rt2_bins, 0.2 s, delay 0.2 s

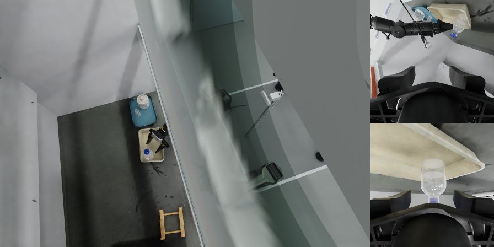R 589 -88 87, 77 37 -52, -43 90 1, 77. L 428 148 248, 48 -86 -20, 72 51 -47, 66. Camera 522 328 1325, -13 -37 -92, -94 33 0

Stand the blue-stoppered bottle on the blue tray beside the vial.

0 140 134 118 128 128 128 29 128 128 128 128 128 128 60
